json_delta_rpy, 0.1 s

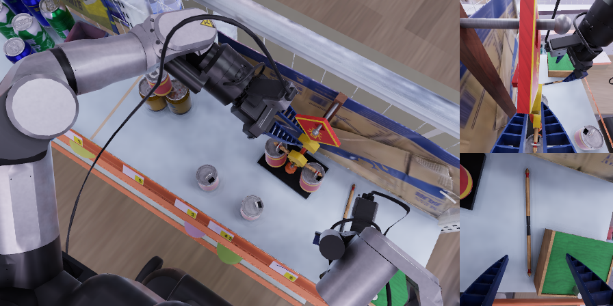R 354 -210 78, 30 -15 -94, 18 -96 21, 85. L 459 4 227, -1 -90 -45, -100 1 0, 17. Camera 201 4 843, 25 15 -96, 52 -85 0

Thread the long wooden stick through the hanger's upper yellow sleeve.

{"right": {"position": {"x": 0.2, "y": -0.1, "z": -5.1}, "grip": 0.44}, "left": {"grip": 0.09}}
